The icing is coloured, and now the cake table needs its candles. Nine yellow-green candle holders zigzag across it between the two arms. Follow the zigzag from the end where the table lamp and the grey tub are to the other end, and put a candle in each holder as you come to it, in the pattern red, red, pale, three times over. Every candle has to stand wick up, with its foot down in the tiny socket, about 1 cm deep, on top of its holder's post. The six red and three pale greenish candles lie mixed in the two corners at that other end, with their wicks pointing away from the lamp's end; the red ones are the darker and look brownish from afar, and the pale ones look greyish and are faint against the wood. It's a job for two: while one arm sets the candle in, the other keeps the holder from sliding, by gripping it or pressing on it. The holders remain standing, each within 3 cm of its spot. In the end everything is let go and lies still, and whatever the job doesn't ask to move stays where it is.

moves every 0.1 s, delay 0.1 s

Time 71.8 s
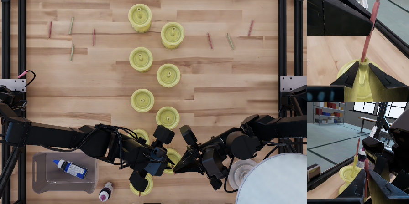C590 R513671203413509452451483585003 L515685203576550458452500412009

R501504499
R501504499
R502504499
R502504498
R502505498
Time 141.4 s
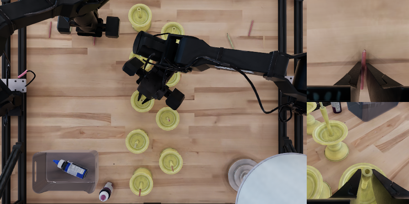C590 R489686251450560438422501563010 L449712308498600492600501492003

L498501499
hold
L499502499
hold
L499495498
L499488497501501499499
L497480490504504497499
L497474484507506494499
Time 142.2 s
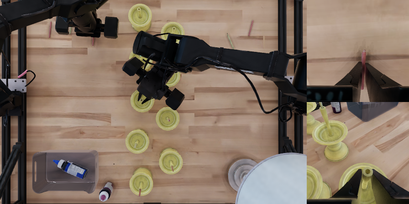C590 R489686251450560438422501563010 L448710306499600493600501492003

L495474475511509492499
L493476470513510491499
L492477467513511490499
L492476467513511490499
L492477467514511490499
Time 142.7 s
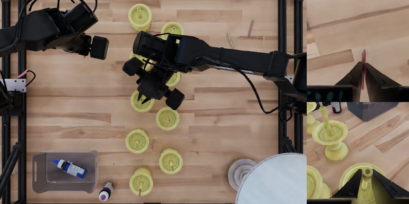C590 R489686251450560438422501563010 L445697293512599511596491475003

L493477468514511489499
L499479470513511489499
L505480472513511490499
L515482476514511490499
L522483478514511489499
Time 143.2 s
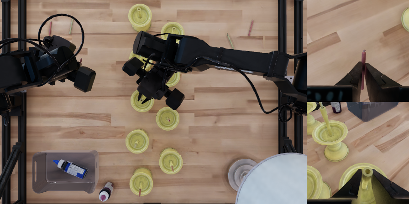C590 R489686251450560438422501563010 L445686278533590529587484453003

L527484480513511489499
L528485481513511490499
L529485481514511490499
L528486481514511490499
L526487483513511489499
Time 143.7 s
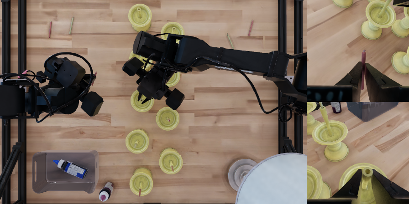C590 R489686251450560438422501563010 L459679268554574540573484433003

L525487484513511489499
L523488484513511490499
L523487484513511490499
L521489485513511490499
L521488485514511489499
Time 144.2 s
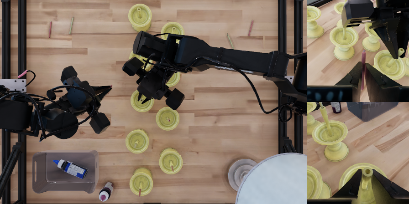C590 R489686251450560438422501563010 L471673260573554542556490418003

L519489487514511490499
L518489488513511490499
L517490488513511490499
L516490488513511489499
L514491489514512490499
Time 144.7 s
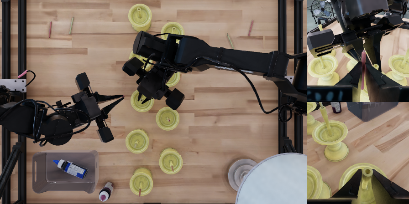C590 R489686251450560438422501563010 L481669254588531537538503408003

L513492490513512490499
L512494492511510491499
L512495494509508492499
L511498496506505495499
L509501498504503497499
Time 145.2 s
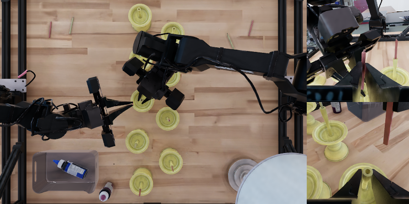C590 R489686251450560438422501563010 L487667250596512525523517404003

L506500500
L504499500
L505499501
L505500500
L505500501
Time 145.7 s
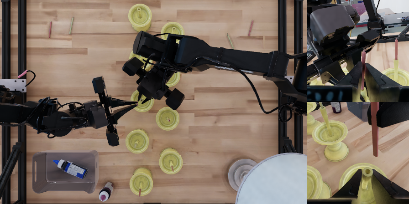C590 R489686251450560438422501563010 L490668250597510524522519404003

L505500500
L503499500
L502498500
L502498500
L502498500
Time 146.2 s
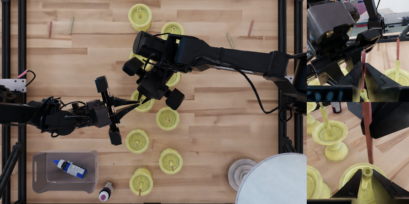C590 R489686251450560438422501563010 L491669251597510524522519404003

L501498500
L501498500
L500498499
L500497500
L500498499
hold
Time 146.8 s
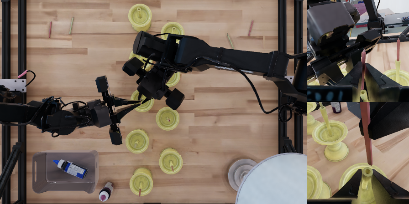C590 R489686251450560438422501563010 L492669251597509524522519404003

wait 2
L501501501
L502504503
L502504503
L502504502
L500504500
L499504500
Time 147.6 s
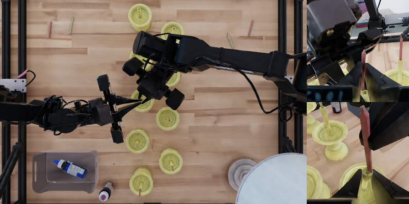C590 R489686251450560438422501563010 L493670252597509524522519404003

L499503499
L499503499
L499503500
L499503500
L499503499
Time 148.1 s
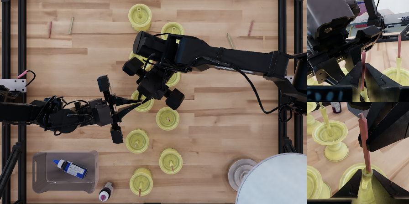C590 R489686251450560438422501563010 L492671251597509523521519404003

L499504500
L499503499
L499503499
L500503499
L500504498
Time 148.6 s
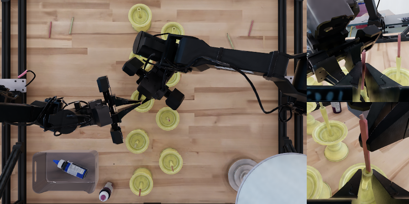C590 R489686251450560438422501563010 L492671251597508524522518404003

L501503498498500500499
L500503500496500500499
L500504502493500500499
L500505503491500499499
L500503502494500499499
